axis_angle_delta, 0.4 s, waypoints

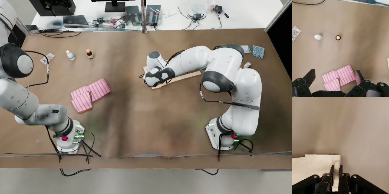R 353 -56 32, -1 3 -100, -28 96 4, 12. L 574 470 500, 6 -3 -100, 11 -99 4, 88. Camera -267 -25 1099, 43 1 -90, -1 -100 -2

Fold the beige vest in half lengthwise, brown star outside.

right position: 0.5 -0.2 -0.4; rotation: -0.92 -0.39 0.00 2.0; gripper: 3.1
